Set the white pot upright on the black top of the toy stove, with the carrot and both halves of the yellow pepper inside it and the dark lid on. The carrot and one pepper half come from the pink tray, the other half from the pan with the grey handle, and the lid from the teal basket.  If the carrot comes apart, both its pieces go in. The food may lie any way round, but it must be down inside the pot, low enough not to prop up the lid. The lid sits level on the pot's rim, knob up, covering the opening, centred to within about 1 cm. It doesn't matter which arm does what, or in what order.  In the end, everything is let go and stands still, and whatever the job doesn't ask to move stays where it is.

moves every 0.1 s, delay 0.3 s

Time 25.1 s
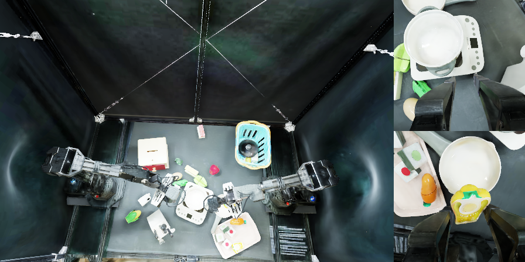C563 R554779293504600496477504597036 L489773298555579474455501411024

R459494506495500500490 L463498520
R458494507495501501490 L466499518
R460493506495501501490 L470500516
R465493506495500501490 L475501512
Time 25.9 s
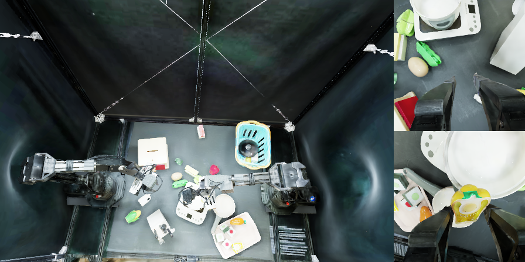C563 R528779298507599486478515596036 L466770310556579474455502410024

R485492503 L499503502
R488492501498500502490 L499503502
R489492502 L499504502
R490492502 L499504502
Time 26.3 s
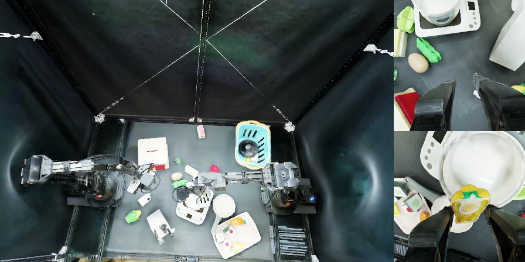C563 R522779299508598483478518596036 L464770310556579474456502410024

R489492502 L500503501
R490492501498500502490
R492491501
R495491502
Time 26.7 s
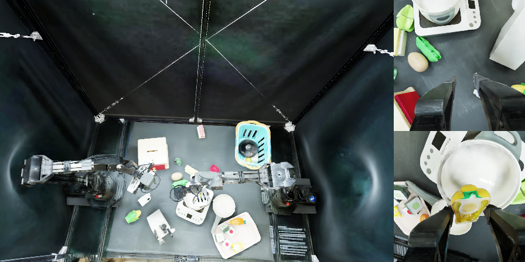C563 R519779300508598483478519596035 L464770311556579474456502410024

R496492501
R497492501
R497491501
R496491500
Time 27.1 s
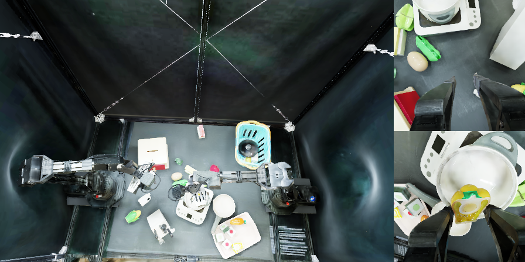C563 R518779300508598482478520596035 L464771311555579474456501410024

R497493501
R499495500
R500496501
R499496500
R499496500
